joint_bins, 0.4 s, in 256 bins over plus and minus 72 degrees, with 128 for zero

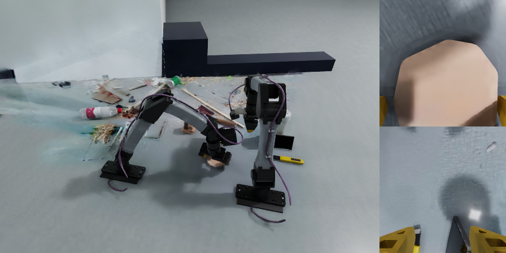R joints 13 106 90 -80 -2 -86, 308 -233 122, -12 1 -99, 98 16 -12, 44. L joints -75 123 88 -46 -18 -62, 157 -97 19, 33 -7 -94, -21 -98 0, 93. Camera -698 -183 850, 78 19 -60, 24 -97 -1

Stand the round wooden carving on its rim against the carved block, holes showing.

128 128 128 128 128 128 123 128 128 128 128 128 128 179
